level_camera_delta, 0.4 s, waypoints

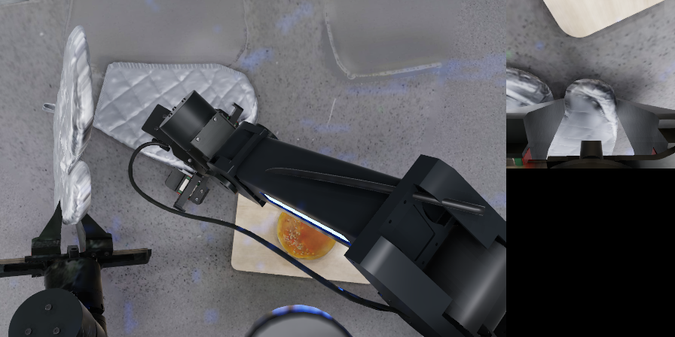R -88 710 152, -35 92 20, -51 0 -86, 58. L -223 551 58, -29 42 86, 90 44 8, 11. Camera 723, 0 98 18, 100 0 0

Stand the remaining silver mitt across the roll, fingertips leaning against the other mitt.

R500488498499499500481 L499499500500500500489
